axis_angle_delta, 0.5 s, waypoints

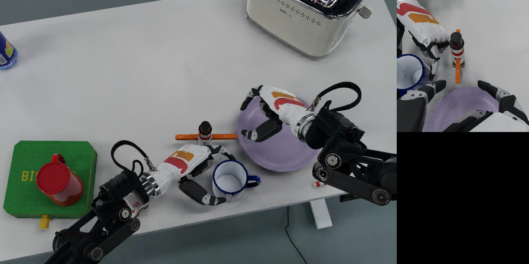R 479 -147 138, 11 65 -75, 99 -17 0, 46, tips -7 98 205, -9 166 211, -16 119 145, -37 124 145, -55 128 144. L 381 -86 74, -43 -77 -47, 86 -50 2, 83, tips -16 95 184, -15 201 188, 1 134 131, 21 141 129, 39 150 128. Camera 148 9 948, 37 -7 -93, -18 -98 0

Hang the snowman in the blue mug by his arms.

right position: 0.0 0.0 0.0; rotation: 0.98 -0.14 0.12 0.8; gripper: 5.1; thumb: 0.0 0.1 0.0; index: 0.0 -0.1 0.0; middle: 0.0 0.0 0.0
left position: 1.9 4.7 5.0; rotation: 0.07 -0.05 1.00 5.1; gripper: 8.3; thumb: 0.0 0.1 0.0
